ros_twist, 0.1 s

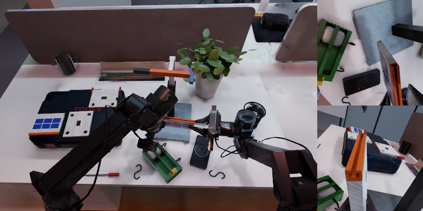R 420 -84 162, 13 99 -2, 94 -12 31, 11. L 366 38 230, 42 -7 -90, 86 -28 42, 86. Camera 4 -4 815, 61 6 -79, 5 -100 -3

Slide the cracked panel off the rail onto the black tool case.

right_twist: {linear: {x: -0.017, y: 0.071, z: -0.001}, angular: {x: 0.02, y: -0.13, z: -0.11}}
right_gripper: {position: 0.000}
left_twist: {linear: {x: 0.005, y: 0.018, z: 0.006}, angular: {x: -0.04, y: 0.07, z: 0.20}}
left_gripper: {position: 0.086}
